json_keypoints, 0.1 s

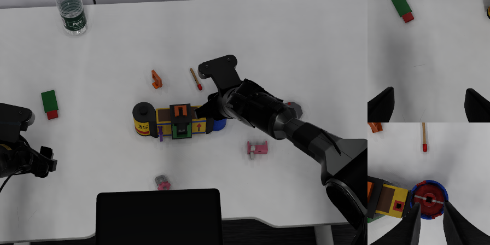R 361 -91 119, 49 13 -86, 28 -96 1, 21. L 237 288 174, 45 -13 -88, -27 -96 0, 66. Camera -193 17 1144, 45 -2 -89, -5 -100 0
{"right": {"points": [302.4, -106.4, 222.9, 355.0, -71.2, 118.9, 366.5, -111.0, 119.5]}, "left": {"points": [182.1, 303.0, 279.8, 225.1, 246.2, 174.1, 248.2, 329.3, 174.0]}}

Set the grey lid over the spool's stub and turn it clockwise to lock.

{"right": {"points": [300.7, -106.3, 227.8, 353.0, -70.8, 123.8, 364.4, -109.6, 124.2]}, "left": {"points": [182.1, 303.2, 279.8, 225.1, 246.2, 174.1, 248.2, 329.7, 174.0]}}
